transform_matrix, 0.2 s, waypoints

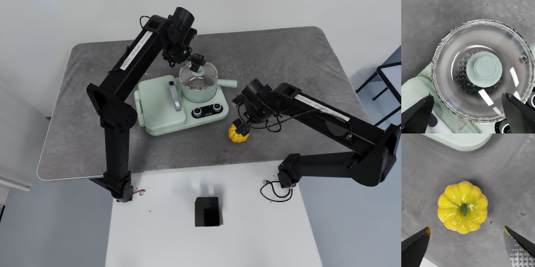R 190 -168 124, 25 16 -95, 57 -82 1, 71. L 405 33 221, 37 -23 -90, -54 -84 -1, 68. Camera -195 21 816, 46 -2 -89, -8 -100 -2
right matrix: 0.780 0.572 0.253 0.190 0.548 -0.820 0.165 -0.168 0.302 0.010 -0.953 0.124; gripper: 0.071
left matrix: 0.754 -0.541 0.373 0.405 -0.489 -0.841 -0.231 0.033 0.439 -0.008 -0.898 0.221; gripper: 0.068

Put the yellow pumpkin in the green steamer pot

right matrix: 0.784 0.580 0.219 0.189 0.559 -0.814 0.156 -0.166 0.269 0.000 -0.963 0.122; gripper: 0.070
left matrix: 0.757 -0.557 0.343 0.407 -0.510 -0.831 -0.223 0.025 0.409 -0.006 -0.913 0.217
